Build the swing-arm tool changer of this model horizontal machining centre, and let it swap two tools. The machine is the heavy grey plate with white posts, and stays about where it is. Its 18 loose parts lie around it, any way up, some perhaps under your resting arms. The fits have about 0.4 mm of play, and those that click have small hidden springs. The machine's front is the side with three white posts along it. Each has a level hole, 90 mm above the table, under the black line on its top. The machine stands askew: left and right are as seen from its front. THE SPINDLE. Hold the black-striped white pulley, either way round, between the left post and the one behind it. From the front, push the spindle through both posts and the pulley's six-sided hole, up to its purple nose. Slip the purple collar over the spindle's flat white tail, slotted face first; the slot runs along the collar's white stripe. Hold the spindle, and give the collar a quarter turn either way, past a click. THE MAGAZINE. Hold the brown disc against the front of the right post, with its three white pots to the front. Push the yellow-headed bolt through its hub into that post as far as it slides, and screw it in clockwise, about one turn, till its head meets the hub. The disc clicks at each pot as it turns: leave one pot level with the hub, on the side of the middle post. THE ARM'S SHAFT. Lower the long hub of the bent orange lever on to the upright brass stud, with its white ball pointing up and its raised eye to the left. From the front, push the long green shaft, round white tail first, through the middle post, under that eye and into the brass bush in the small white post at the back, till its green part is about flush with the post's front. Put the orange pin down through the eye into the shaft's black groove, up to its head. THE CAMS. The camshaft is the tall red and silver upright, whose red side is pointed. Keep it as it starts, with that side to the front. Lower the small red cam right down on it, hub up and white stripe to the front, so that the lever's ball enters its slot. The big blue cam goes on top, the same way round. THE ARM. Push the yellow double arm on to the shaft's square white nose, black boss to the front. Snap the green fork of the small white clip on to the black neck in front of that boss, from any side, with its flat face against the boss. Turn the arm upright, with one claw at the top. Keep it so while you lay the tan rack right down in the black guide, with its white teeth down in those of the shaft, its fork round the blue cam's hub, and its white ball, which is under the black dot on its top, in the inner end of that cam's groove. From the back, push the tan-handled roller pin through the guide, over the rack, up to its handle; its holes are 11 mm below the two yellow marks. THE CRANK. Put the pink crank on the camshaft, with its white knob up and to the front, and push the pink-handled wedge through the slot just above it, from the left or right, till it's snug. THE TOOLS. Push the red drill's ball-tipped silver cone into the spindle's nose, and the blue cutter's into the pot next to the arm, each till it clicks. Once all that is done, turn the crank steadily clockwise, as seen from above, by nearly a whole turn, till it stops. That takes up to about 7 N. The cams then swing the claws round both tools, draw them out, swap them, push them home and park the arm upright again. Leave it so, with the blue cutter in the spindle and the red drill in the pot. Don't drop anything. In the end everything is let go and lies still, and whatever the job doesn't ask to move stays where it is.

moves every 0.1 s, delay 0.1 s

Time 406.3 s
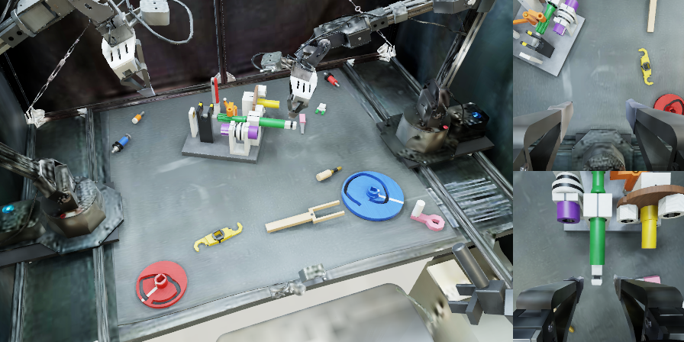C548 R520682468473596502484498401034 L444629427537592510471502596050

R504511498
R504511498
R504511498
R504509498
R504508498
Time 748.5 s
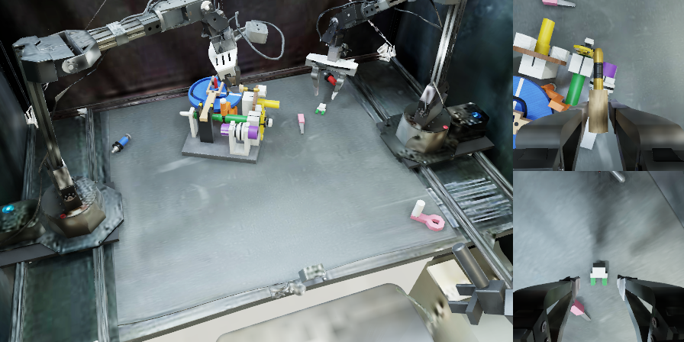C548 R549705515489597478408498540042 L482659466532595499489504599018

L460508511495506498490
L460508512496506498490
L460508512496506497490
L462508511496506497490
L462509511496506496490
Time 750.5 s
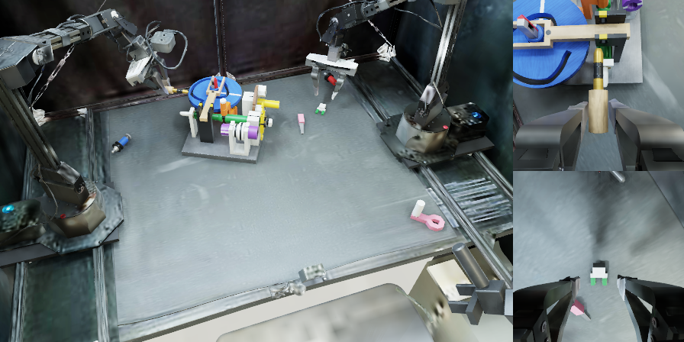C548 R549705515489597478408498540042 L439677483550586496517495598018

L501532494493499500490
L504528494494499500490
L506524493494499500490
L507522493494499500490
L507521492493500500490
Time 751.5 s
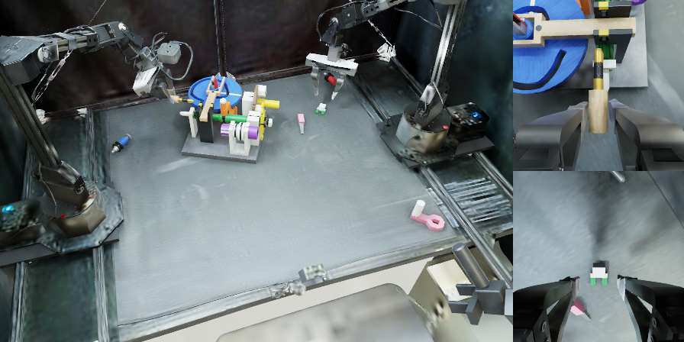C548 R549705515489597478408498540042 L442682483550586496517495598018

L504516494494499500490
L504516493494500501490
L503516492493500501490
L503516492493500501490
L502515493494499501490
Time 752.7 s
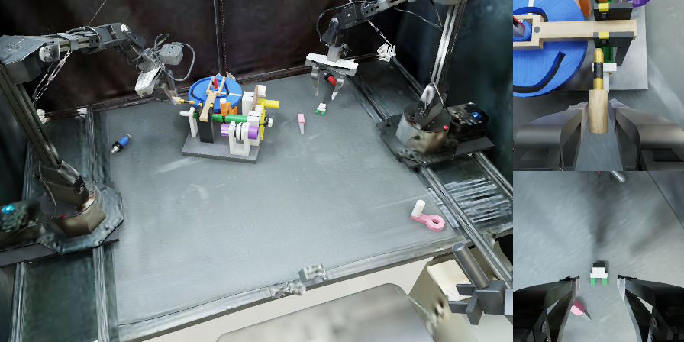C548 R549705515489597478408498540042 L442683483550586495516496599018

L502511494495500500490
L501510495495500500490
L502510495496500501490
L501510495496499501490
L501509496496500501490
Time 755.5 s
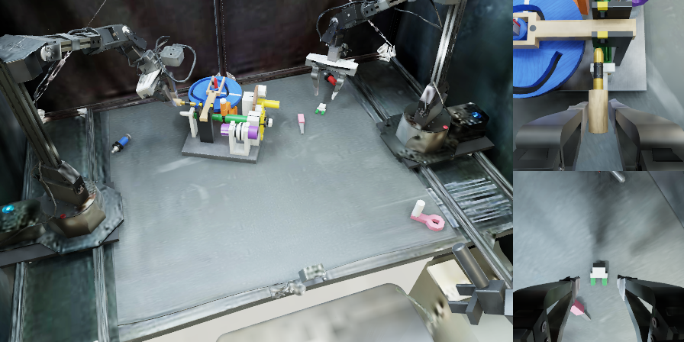C548 R549705515489597478408498540042 L443684482550586493516498599017

L503513492494500501490
L503512493495500501490
L502511493495499501490
L502510494496499501490
L501510494496500501490
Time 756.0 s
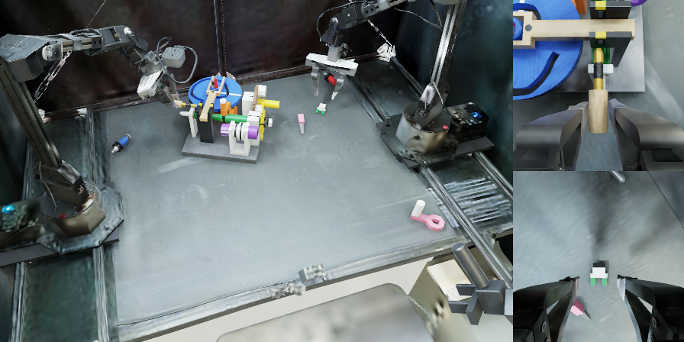C548 R549705515489597478408498540042 L443685482550586492516499599017

L501510493496500501490
L501510494496500501490
L501510494496500501490
L501510494496500501490
L502510494496500501490
L502510494496500501490
L502510494496500501490
L501510494496499500490
L501510494496499500490
L501507496497500500490
L501507496497500501490
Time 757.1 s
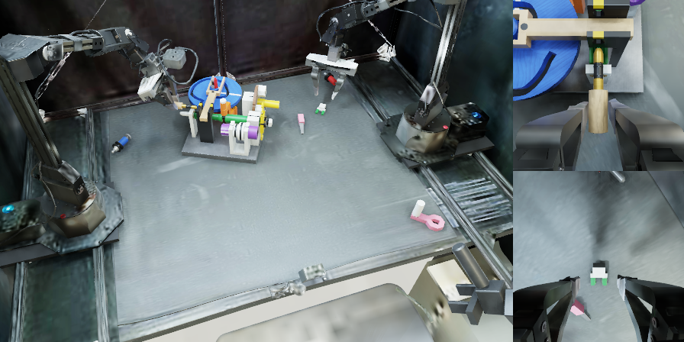C548 R549705515489597478408498540042 L444686481550586492516500599017

L501506496497500501490
L501506497
L501506497
L501506497
L501505497
L501505497
L501505497
L501505497
L501505497
L501505497
L502505497
L502504498
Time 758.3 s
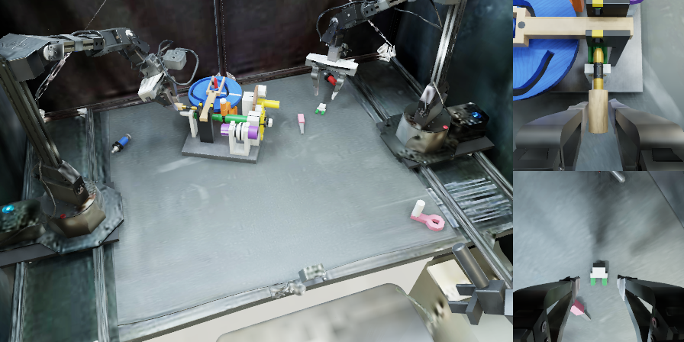C548 R549705515489597478408498540042 L444687481549587491516502599017

L503502498499499499490
L503501499
L502501499
L501502498
L501502498
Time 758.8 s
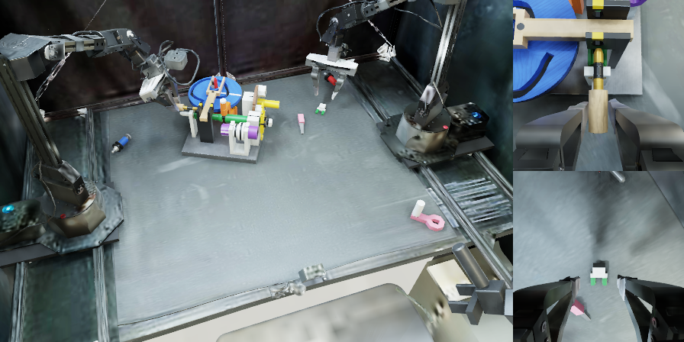C548 R549705515489597478408498540042 L444687481550586490515502599017

L501502498
L501501498
L501501498
L500501498
L500501498
L500501498
L500501498
L500501498
L501500499
L501498501
L502497501
L502497502501500500490
L502497502
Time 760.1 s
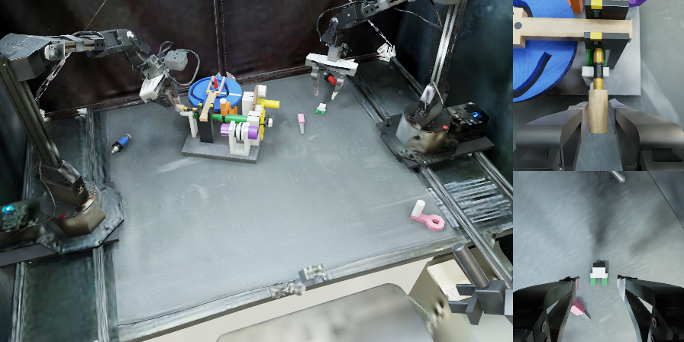C548 R549705515489597478408498540042 L444687480550586490515503599017

L501497502
L501497502
L500497502
L500497502
L500497502
L500497502
L500497502
L501497503
L501497502
L501497502
L501497502
L501497502
L501498502
L501498502
L501498502
L501498502
L501498502
L501498502
L501498502
L500498501
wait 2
L501499500
L503499500
L504499500
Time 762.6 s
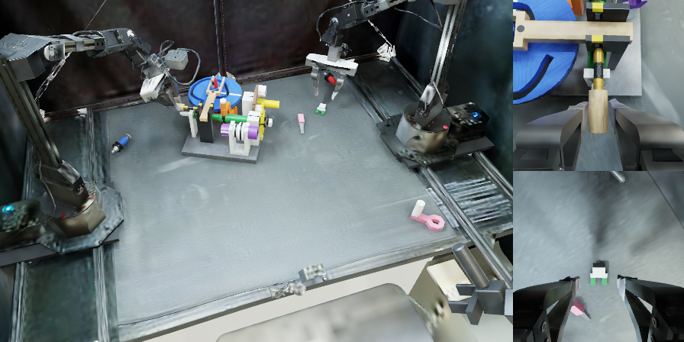C548 R549705515489597478408498540042 L445686480550586490515502599017

L504500500
L503500499
L503500500
L503500499
L503500499
L503500499
L503500499
L503500499
L503500500
L500500500
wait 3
L500499499
L499498499
L498497499501500500490
L497496499
L497497499
L497500499
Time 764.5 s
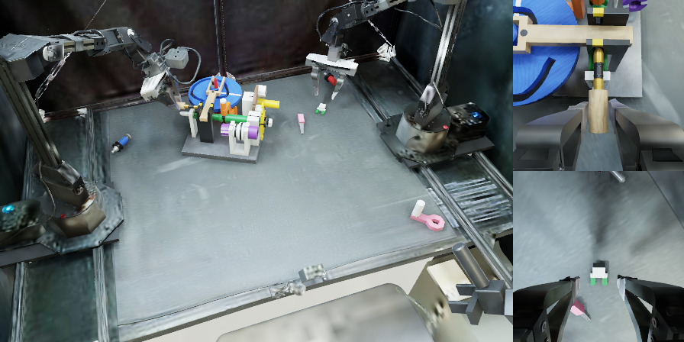C548 R549705515489597478408498540042 L445685481550586492515501599017

L497501499
L497501499
L496501499
L496501499
L497501500
L497501500
L497501500
L496502499
L496502499
L497501499
L497501499
L497501499
L497502499
L497502499
L497502499
L497502499
L497502499
L498501499
L498501500
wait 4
L500500500
L501500500
L502500500
L503500500
L504500500
L505500500
L504500500
L504500499
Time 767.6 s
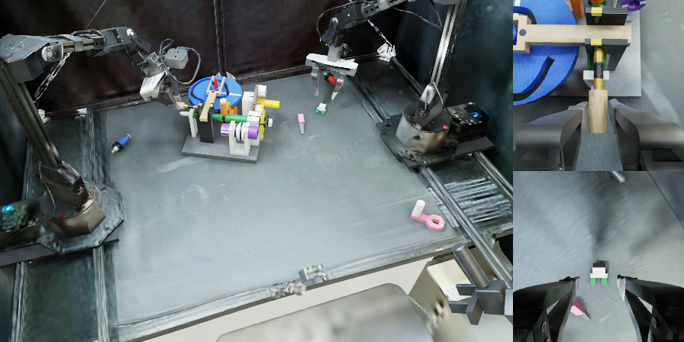C548 R549705515489597478408498540042 L445685480550586492515501599017

L504500500
L504500500
L503500499
L503500500
L503500500
L503500500
L503500500
L503500500
L503500500
L503500499
L502500499
hold
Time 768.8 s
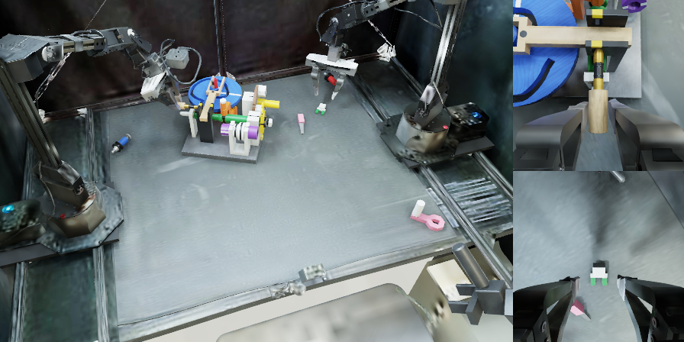C548 R549705515489597478408498540042 L446685480550586492515501599017

L502500500500500500506
L503500499
L504500499
L505500499
L505500499
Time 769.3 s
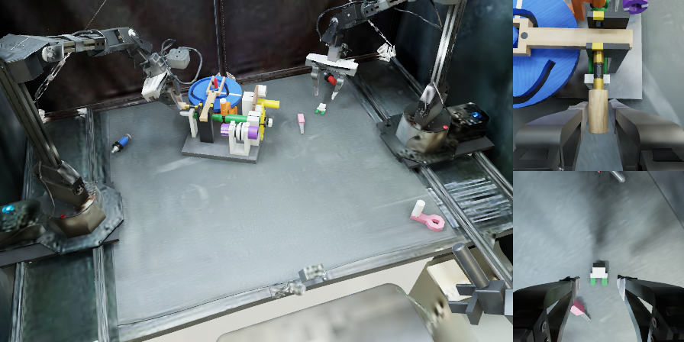C548 R549705515489597478408498540042 L446685480550587493514501599018

L505500499
L505500499
L504500499
L504500499
L503500499
L503500499
L503500499
L503500499
L503500499
L503500499
L502501499
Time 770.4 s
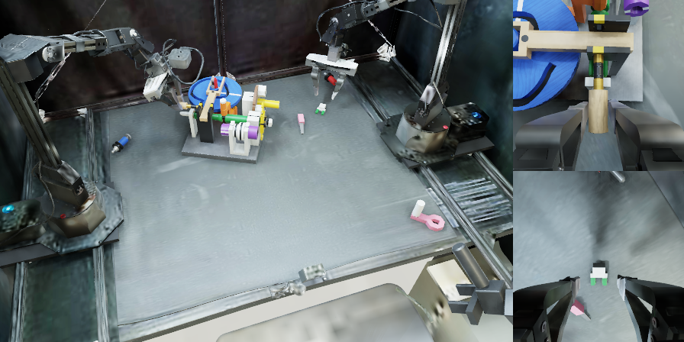C548 R549705515489597478408498540042 L447685480550587493514500599018

L502500499
L501500499
L502500499
L504500499
L506500499
L507500499
L507500499
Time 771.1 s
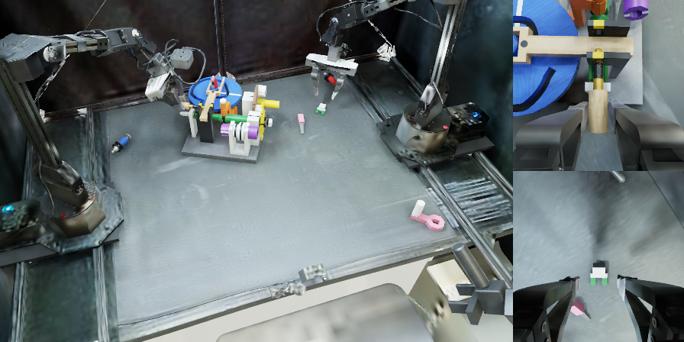C548 R549705515489597478408498540042 L449685480550587492514501599018

L506500500
L504500500
L502500500
hold
hold
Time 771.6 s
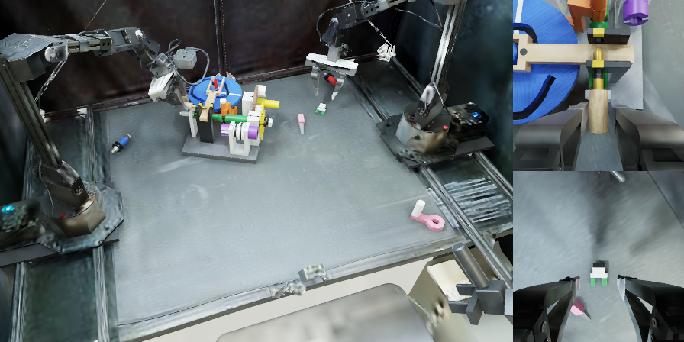C548 R549705515489597478408498540042 L450685480550587492515500599018

hold
L502500500
L504500500
L505500500
L505500500
L505500500
L506500500
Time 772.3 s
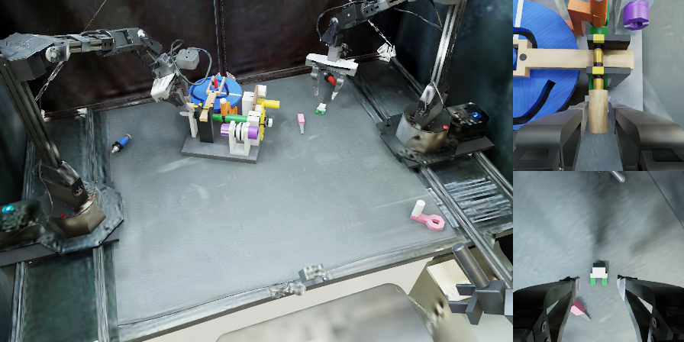C548 R549705515489597478408498540042 L452685480550586492515501599018

L506500500
L505500500
L503500501
hold
hold
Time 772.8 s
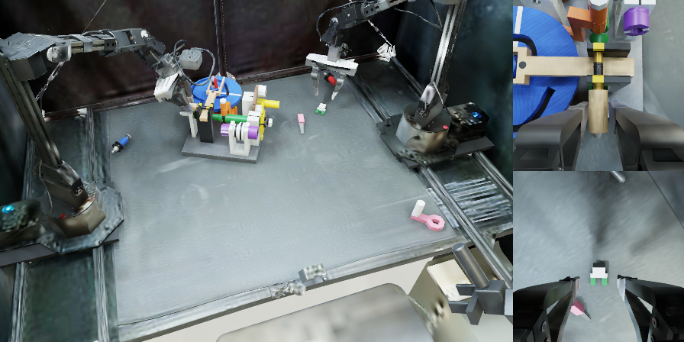C548 R549705515489597478408498540042 L454685479550586492515501599018

hold
L502499500
L503499500
L503499500
L503500499
L503500500
L503500500
L502499500
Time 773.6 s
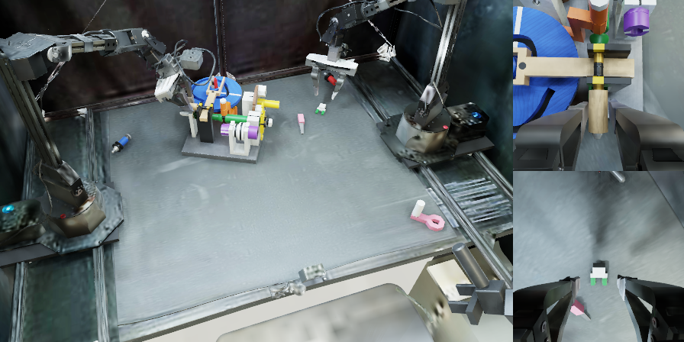C548 R549705515489597478408498540042 L455685479550587492515501599018

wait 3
L500500500
L501500500
L502500500
L503500500
L502500500
L502499500
L503499500
L502499501
L500500500
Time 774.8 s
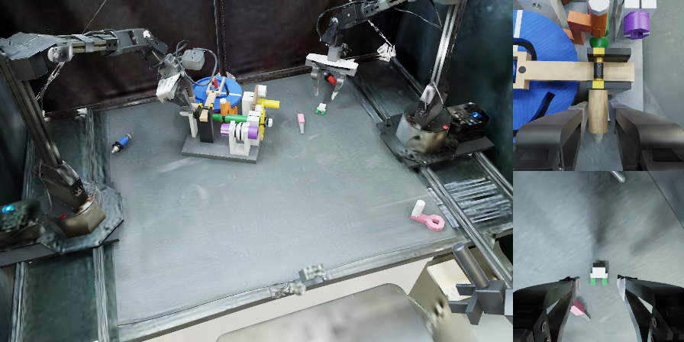C548 R549705515489597478408498540042 L455685479549587492515501599018

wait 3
L501500500
L502500499
L503499499
L504499498
L504499498
L503499498
L503499498
L503499498
L503499498
L503499498
L503499498
L503499498
R499505500 L502499499
R499510500 L500499500
R499517497500499499500 L499499500
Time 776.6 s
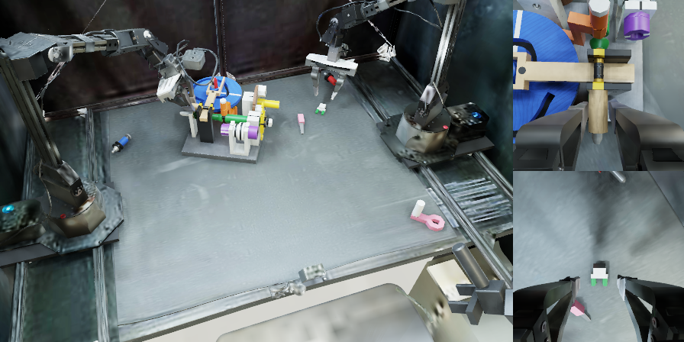C548 R549706515488597479408498540042 L455685479549587492514501599018

R500522494 L498498501
R500519494 L498498501500500500514
R500514493 L498498501501499500512
R500509495 L498499502501499500508
R500507495 L497499503
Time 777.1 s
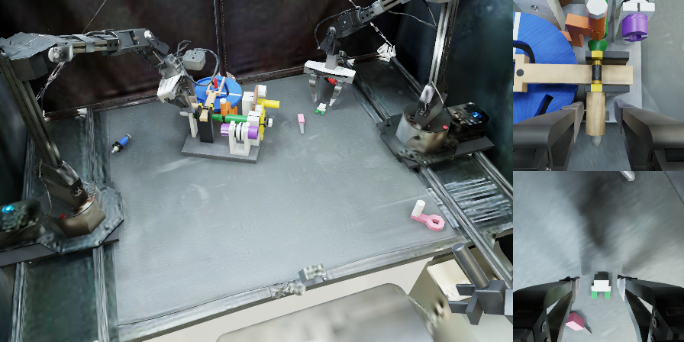C548 R548712515489597479408498540042 L456685479549586492515501599029

R501505495 L495499503
R501503495 L495499502
R501502496 L494495503
R501502495 L492491504
R501502495 L489486504
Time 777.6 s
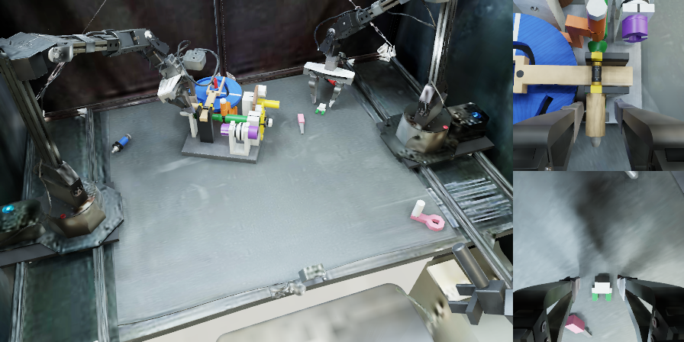C548 R548713515489597479408498540042 L456685478549586491515502599029

R501502495 L487483506
R501502496 L486481507
R501502496 L485481507
R501502497 L485481507
R501502497 L486482507
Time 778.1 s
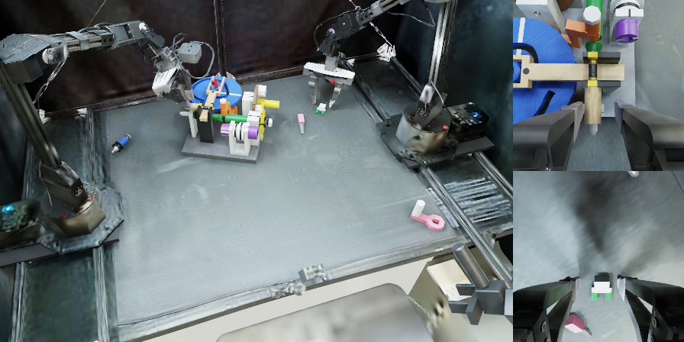C548 R548713515489597479408498540042 L453679478549586491516502599029

R501502497 L479492506499492504516
R501501498 L472501505496485507516
L468507503495482509509
L465511500494480510500
L465513498494480510500
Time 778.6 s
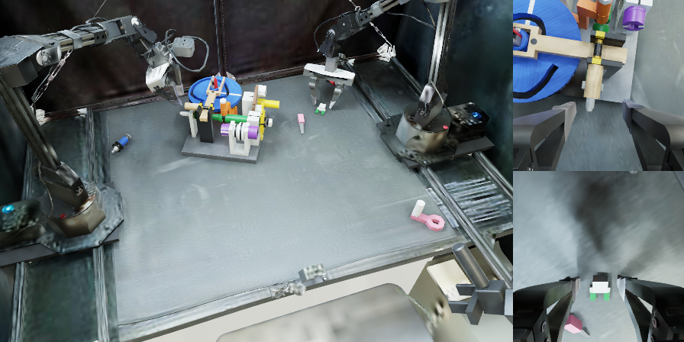C548 R549713514489597479408498539042 L444679478542591494494510599044

L465513499495480510500
L464514499495480510500
L464514499495480511500
L464514498496480511500
L464514498496480510500
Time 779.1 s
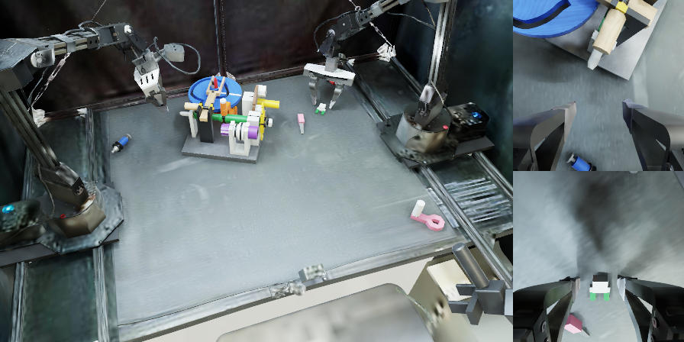C548 R549713514489597479408498539042 L433685477531595496466515593044

L463514498497479510500
L462514498497479510500
L462514497497479510500
L463515497497480510500
L463515496497479510500
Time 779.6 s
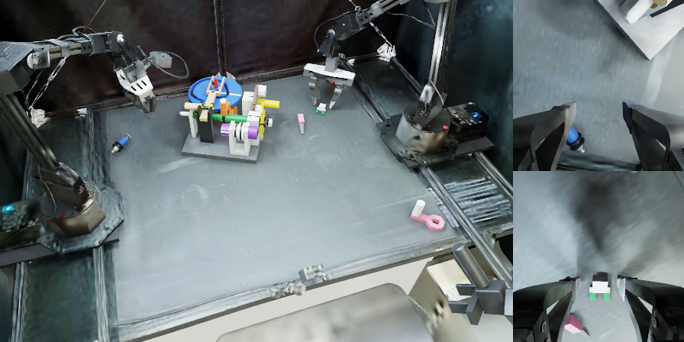C548 R549713514489597479408499539042 L420691476518598499435513575044

L462515496498479510500
L463515496499480510500
L463516496499481509500
L473511497499487507500
L476510498499489506500
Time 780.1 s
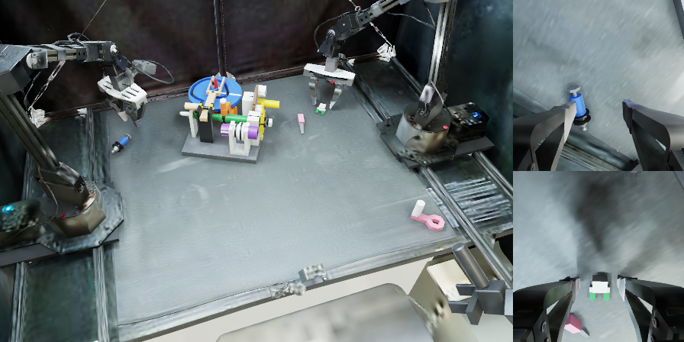C548 R549713514489597479408499539042 L409696475508600501418506557044

L477511497499489506500
L477513497499489505500
L480511497499492504500
L484512497499495503500
L487512497499496503500
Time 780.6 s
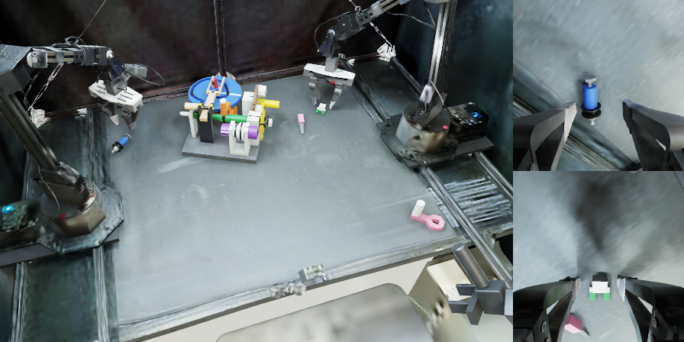C548 R549713514489597479408499539042 L404699475504600502412503547044

L489512497499497503500
L489511497499497503500
L490510498499498502500
L491511498
L491510497
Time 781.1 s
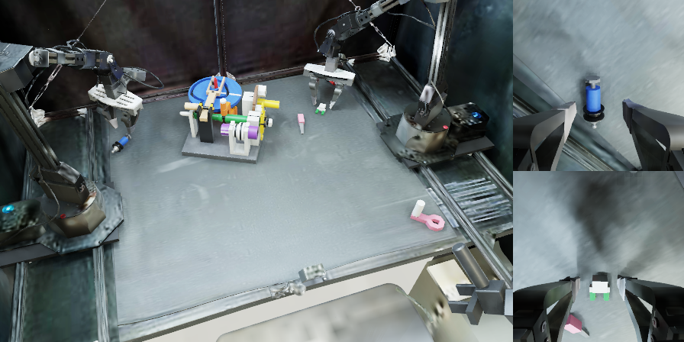C548 R549713514489597479408499539042 L403702475503600502411501545044

L491509497
L491508497
L491506497
L491505497
L491504497
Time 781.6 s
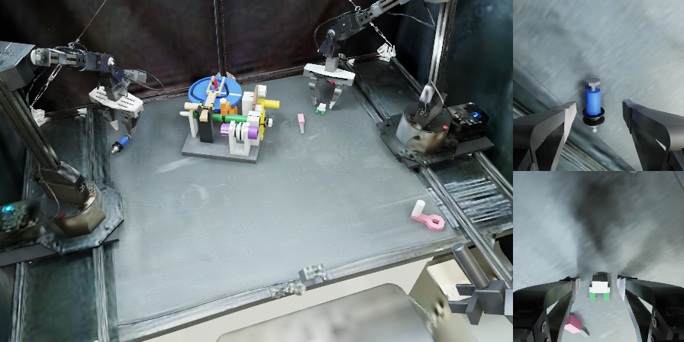C548 R549713514489597479408499539042 L403703475503600502411501545044

L491504497
L491504497
L491504497
L491504497
L493503499
L495503499
L498501500
hold
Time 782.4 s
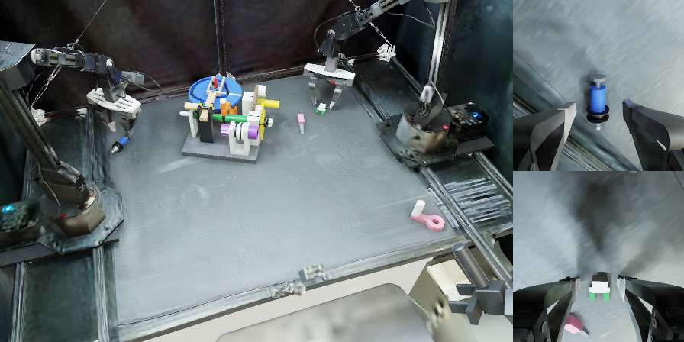C548 R549713514489597479408499539042 L401704475501600501410501544044

hold
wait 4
R500500500500500500460
R499500500500500500460
R500500500500500500472
R500500500500500500484
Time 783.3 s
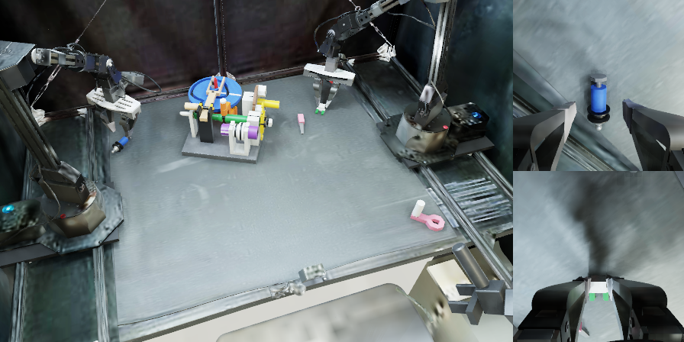C548 R549713514489597478408499539017 L401704475501600501410501544044

R500500500500500500484
R500500500500500500484
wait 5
R500494500
R500488500
R499477500
R498468501
R496468503
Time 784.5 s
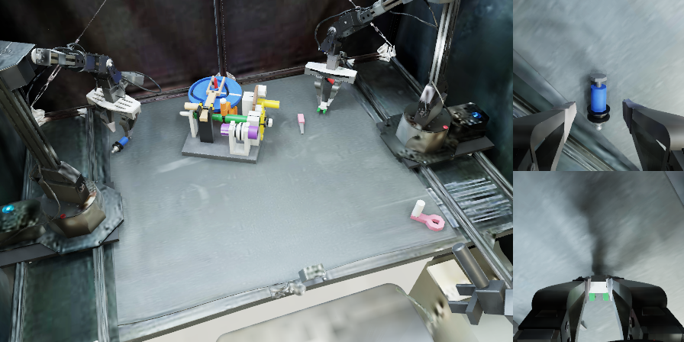C548 R550707512491597477408500539017 L401704475501600501410501544044

R496473504
R496481505
R496486505
R496489505
R495491505
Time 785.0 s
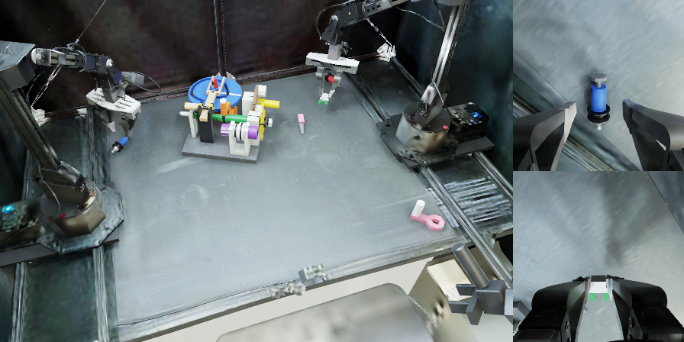C548 R550702512491597477408500538017 L401704475501600501410501544044

R495493505
R496494505
R496494505
R496495505
R495494505
R495495505
R496495505
R496495505
R496495505
R496495505
R496495505
R496496504
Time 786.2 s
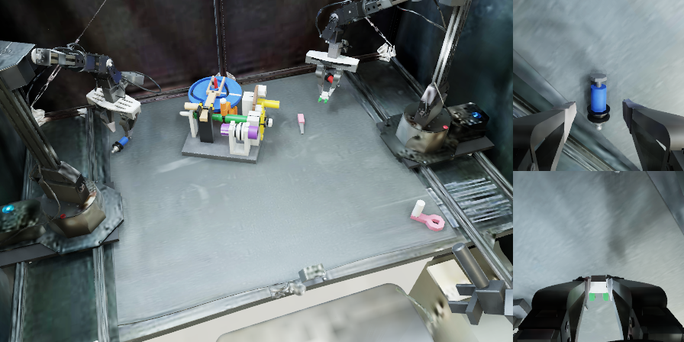C548 R549700513490597478408499538017 L401704475501600501410501544044

R498498502
hold
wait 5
R498499498502498503490
R496498496504496505490
R494497491508491509490
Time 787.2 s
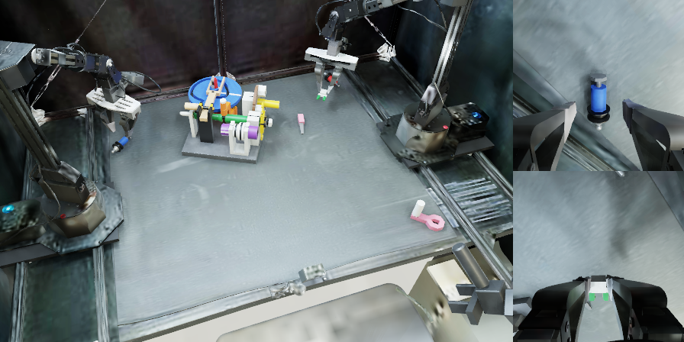C548 R548698514487597481408495538017 L401704475501600501410501544044

R493498485510488510490
R491498483511486512490
R492498482511485512490
R492498483511486511490
R492498484511486511490
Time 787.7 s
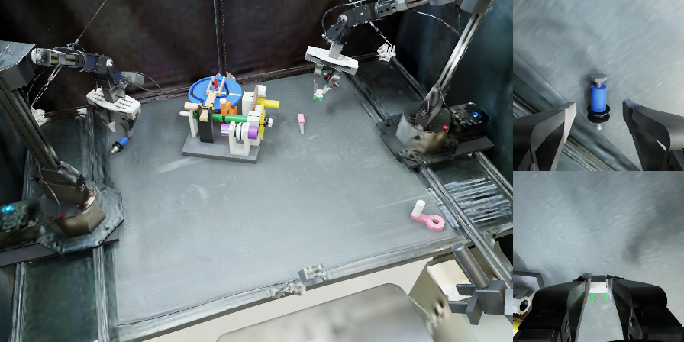C548 R542695508470595496406470514017 L401704475501600501410501544044

R492499483512486511490
R492499484512486511490
R492499484513486510490
R493500484513486509490
R492500483513486509490
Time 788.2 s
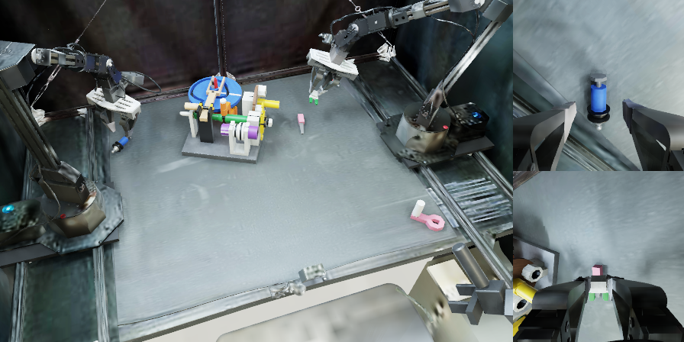C548 R538692503455589506411455491017 L401704475501600501410501544044

R492500483513485509490
R492499483513485509490
R492500484513486509490
R492499484514486509490
R492500484514486508490
